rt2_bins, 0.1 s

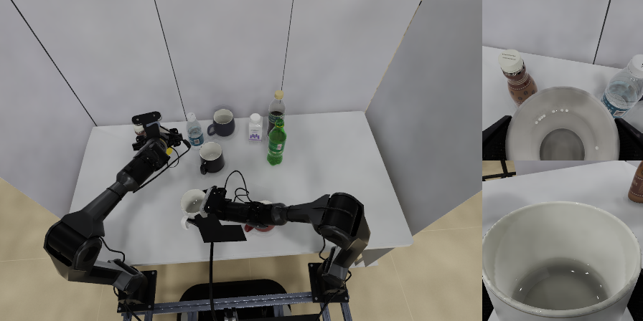R 193 102 121, 33 87 -38, 94 -35 0, 90. L 390 210 233, 75 17 -64, 21 -98 -1, 73. Camera -184 -35 975, 54 -1 -84, -4 -100 -1

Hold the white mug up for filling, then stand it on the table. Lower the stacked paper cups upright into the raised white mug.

0 127 129 130 128 128 131 102 125 127 131 128 128 124 73
